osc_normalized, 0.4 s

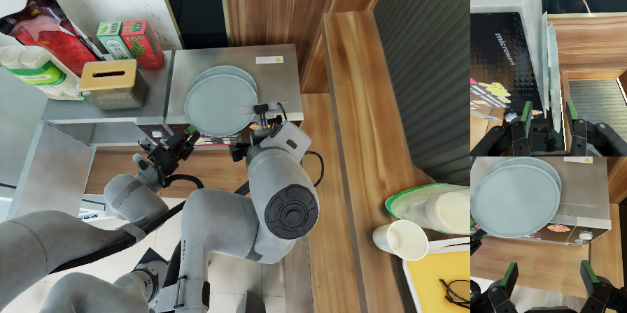R 574 108 418, 48 43 -77, 67 -74 0, 85. L 528 327 306, 100 -10 0, 0 0 100, 48. Camera 366 -9 956, 24 25 -94, 55 -83 -8

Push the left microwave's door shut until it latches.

[0.000, 0.000, 0.000, 0.000, 0.000, 0.000, -1.00, -0.080, 0.012, 0.002, 0.000, 0.000, 0.000, -0.11]
